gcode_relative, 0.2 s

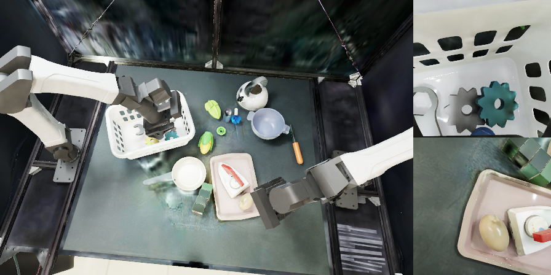R -107 -204 90, -8 43 -90, 87 47 14, 50. L 106 182 34, -2 -40 -92, -97 -21 12, 44. Camera -259 -10 832, 41 2 -91, 9 -100 2

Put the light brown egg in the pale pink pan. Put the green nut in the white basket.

T1 G91 G1 X0.0 Y0.0 Z0.0 A0.0 B0.0 C0.0 S50.4
T2 G91 G1 X3.5 Y1.9 Z24.2 A-2.7 B-0.9 C0.5 S44.1
